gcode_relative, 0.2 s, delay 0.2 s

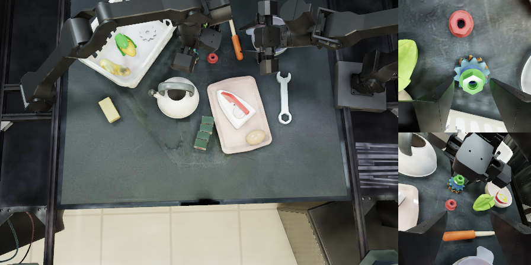R 110 -121 130, 24 78 -58, 91 3 42, 54. L 127 30 49, 1 2 -100, -95 30 0, 44. Camera -314 19 961, 20 -1 -98, -5 -100 0

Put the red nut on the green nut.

T1 G91 G1 X2.6 Y16.6 Z-13.0 A-7.8 B5.2 C-2.4 S47.6
T2 G91 G1 X-1.9 Y9.1 Z31.5 A-2.3 B-1.0 C0.4 S44.5
